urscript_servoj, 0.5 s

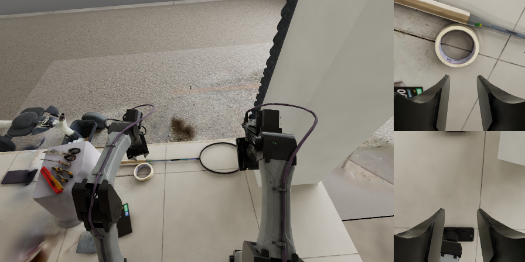R joints -11 86 111 -88 -6 -10, 276 -252 301, 47 1 -88, 0 -100 -1, 42. L joints -7 119 115 -67 -9 -23, 443 165 145, 34 11 -94, 29 -96 -1, 35. Camera -42 -57 886, 64 -4 -77, -7 -100 0
servoj([-0.1918, 1.4972, 1.9328, -1.5304, -0.1072, -0.1689]) # right
rq_move(132) # right
servoj([-0.1247, 2.0811, 2.0086, -1.1707, -0.1597, -0.3967]) # left
rq_move(153) # left

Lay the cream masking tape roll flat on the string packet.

rq_move(131) # right
servoj([-0.1645, 2.1189, 1.7724, -0.9183, -0.1293, -0.3476]) # left
rq_move(152) # left
